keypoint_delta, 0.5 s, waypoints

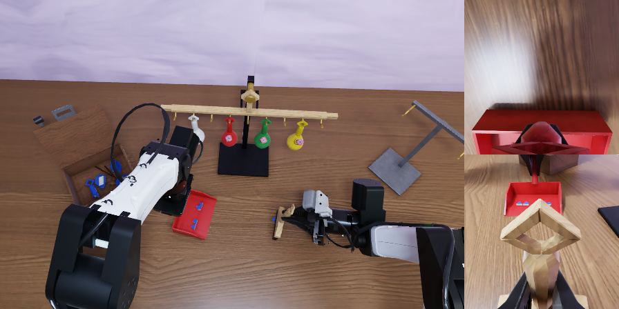R 144 767 250, -94 26 20, 21 1 98, 14. L -127 794 289, -11 99 2, 24 0 97, 14. Camera 849, 2 88 47, 100 -2 0

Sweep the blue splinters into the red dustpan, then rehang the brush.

R453499507505503522501503494 L500503500496500485503500511
